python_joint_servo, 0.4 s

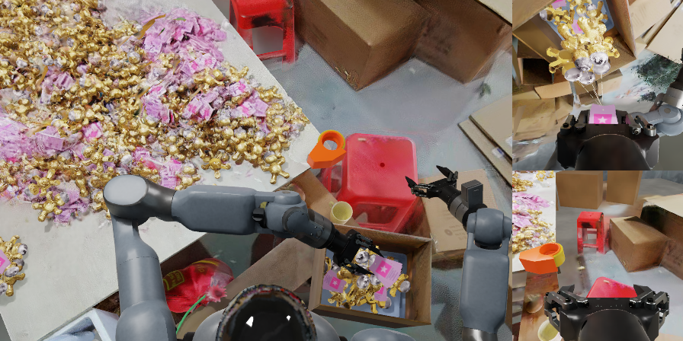R joints -67 40 49 90 26 -36 -41, 537 -468 395, 75 28 -60, 35 -94 0, 103. L joints -20 -72 56 -113 134 -29 -31, 224 -270 544, -25 -79 -56, 81 -49 32, 47. Camera 35 4 1595, 38 2 -92, 3 -100 -2
right.servo_j([-1.165, 0.701, 0.847, 1.577, 0.462, -0.622, -0.713])
right.gripper.move(0.103)
left.servo_j([-0.349, -1.253, 0.976, -1.979, 2.335, -0.507, -0.537])
left.gripper.move(0.047)

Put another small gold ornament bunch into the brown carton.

left.servo_j([-0.302, -1.383, 1.077, -1.861, 2.355, -0.480, -0.423])
left.gripper.move(0.002)
